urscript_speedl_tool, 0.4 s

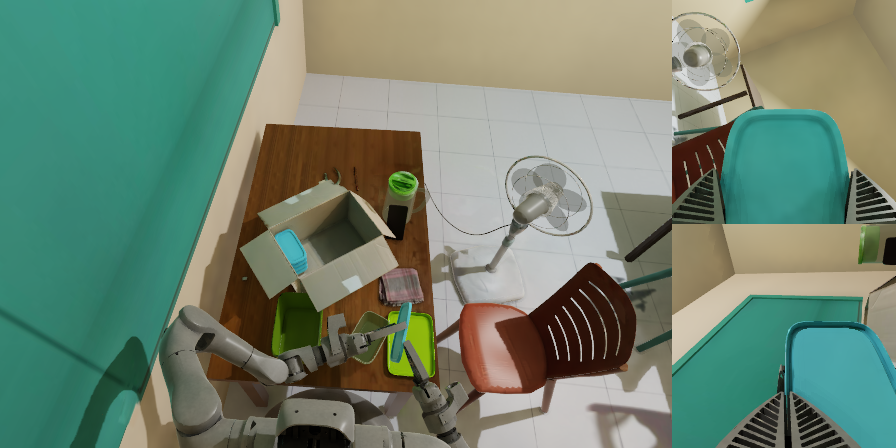R 219 1162 378, -40 -34 85, -9 94 33, 1. L 200 1194 447, 94 -3 34, 9 -94 -33, 107. Camera 1420, 1 82 57, 100 -1 0

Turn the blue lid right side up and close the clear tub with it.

speedl(in_tool([0.000, 0.000, 0.000, 0.00, 0.00, 0.00]), a=5) # right
rq_move(204) # right
speedl(in_tool([-0.002, 0.001, -0.001, 0.00, 0.00, 0.00]), a=5) # left
rq_move(36) # left
